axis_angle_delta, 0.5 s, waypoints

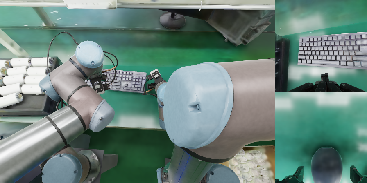R 459 -89 17, 55 0 -84, 0 100 0, 88. L 396 256 174, 23 33 -92, -2 -94 -34, 0. Camera 78 -1 768, 40 5 -91, 6 -100 -3

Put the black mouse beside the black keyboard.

right position: -1.7 0.0 6.2
left position: 0.0 0.0 0.0; gripper: 0.0
